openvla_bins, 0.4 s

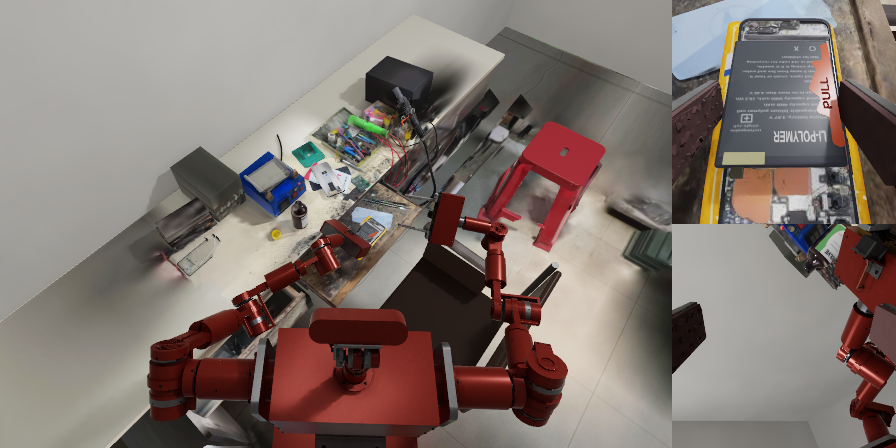R 223 -42 1277, -98 -20 6, -19 96 21, 89. L 96 37 1437, 49 -8 87, 75 55 -37, 64. Camera 1185, 0 -54 -84

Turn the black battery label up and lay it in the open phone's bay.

128 128 128 128 128 128 240 132 127 130 130 129 126 62
